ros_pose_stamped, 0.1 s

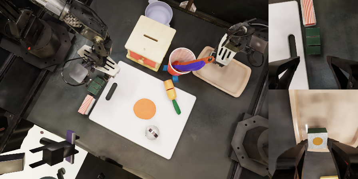R 254 -189 41, 1 0 -100, -100 4 -1, 35. L -27 189 64, -34 5 -94, 14 99 0, 56. Camera -137 -9 707, 18 8 -98, 43 -90 0
right_pose: {position: {x: 0.2539, y: -0.1890, z: 0.0410}, orientation: {x: -0.693, y: 0.721, z: -0.003, w: 0.003}}
right_gripper: {position: 0.0353}
left_pose: {position: {x: -0.0269, y: 0.1891, z: 0.0641}, orientation: {x: -0.070, y: -0.982, z: -0.012, w: 0.173}}
left_gripper: {position: 0.0564}

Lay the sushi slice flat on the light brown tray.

right_pose: {position: {x: 0.2529, y: -0.1893, z: 0.0339}, orientation: {x: -0.687, y: 0.727, z: 0.000, w: 0.002}}
right_gripper: {position: 0.0000}
left_pose: {position: {x: -0.0268, y: 0.1893, z: 0.0639}, orientation: {x: -0.070, y: -0.982, z: -0.012, w: 0.173}}
left_gripper: {position: 0.0576}
